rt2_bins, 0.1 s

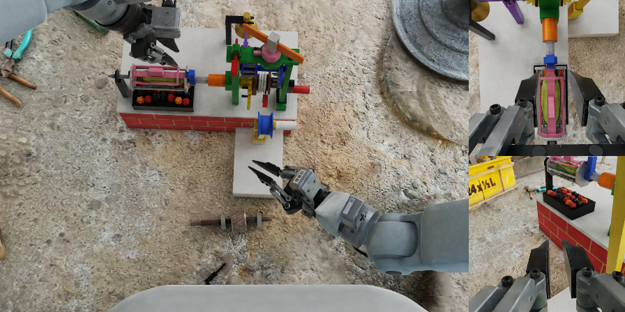R 348 -29 215, 55 78 -31, 82 -57 2, 13. L 527 118 323, 0 -40 -92, -100 5 -2, 27. Camera 104 12 1201, 26 0 -97, -1 -100 0

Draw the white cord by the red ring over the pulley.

0 126 120 126 138 138 124 221 128 128 128 128 128 128 185
